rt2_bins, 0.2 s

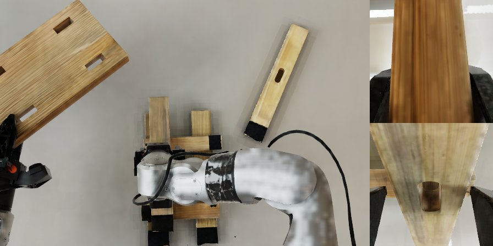R 301 33 52, 41 0 -91, 0 100 0, 48. L 339 258 134, 98 -17 -1, -1 0 -100, 26. Camera 91 0 948, 28 -1 -96, -4 -100 0

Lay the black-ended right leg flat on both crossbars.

0 128 128 130 128 128 128 93 128 128 128 128 128 128 255
